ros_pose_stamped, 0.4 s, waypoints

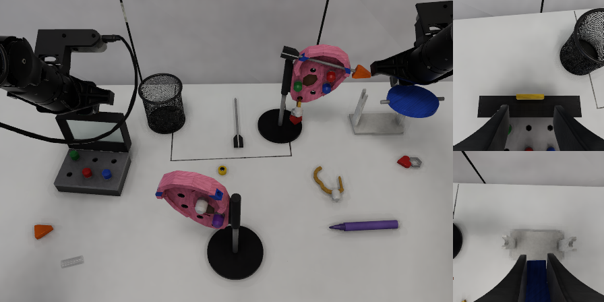R 538 -318 152, 52 4 -85, 6 -100 -1, 18. L 484 258 151, 53 -6 -85, -11 -99 0, 42. Camera 2 0 623, 62 0 -78, -1 -100 -1
right_pose: {position: {x: 0.5379, y: -0.3179, z: 0.1519}, orientation: {x: -0.962, y: -0.028, z: -0.272, w: 0.013}}
right_gripper: {position: 0.0175}
left_pose: {position: {x: 0.4835, y: 0.2576, z: 0.1514}, orientation: {x: 0.960, y: -0.054, z: 0.276, w: 0.014}}
left_gripper: {position: 0.0420}

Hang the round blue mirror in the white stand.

right_pose: {position: {x: 0.5545, y: -0.3200, z: 0.1621}, orientation: {x: -0.956, y: -0.005, z: -0.293, w: 0.007}}
right_gripper: {position: 0.0000}
left_pose: {position: {x: 0.4835, y: 0.2576, z: 0.1513}, orientation: {x: 0.960, y: -0.054, z: 0.275, w: 0.014}}
left_gripper: {position: 0.0416}
